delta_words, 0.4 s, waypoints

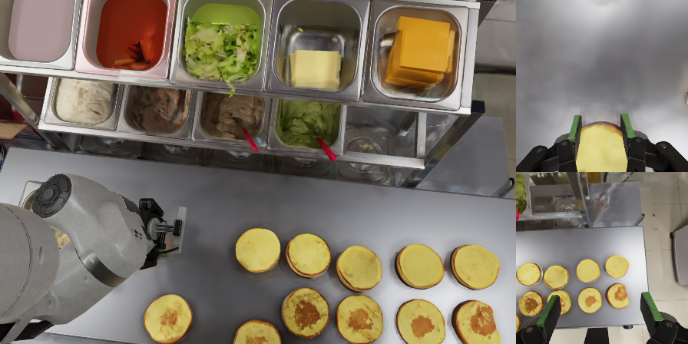R 382 532 130, 8 87 49, 99 -2 -12, 91. L -203 901 235, 26 96 6, -6 8 -100, 50. Camera 926, 0 92 40, 100 0 0

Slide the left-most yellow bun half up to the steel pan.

L right 11 up 13 near 1 tipaway 0 open 1
